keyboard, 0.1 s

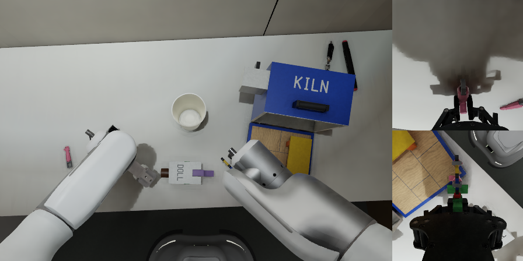R 99 750 33, 0 100 -1, -72 -1 -69, 14. L -264 846 143, -34 90 26, -61 0 -79, 12. Camera 866, -1 98 19, 100 1 0

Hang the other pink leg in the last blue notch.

R> x14 L> d15 r9 s3 q3 l5 x12
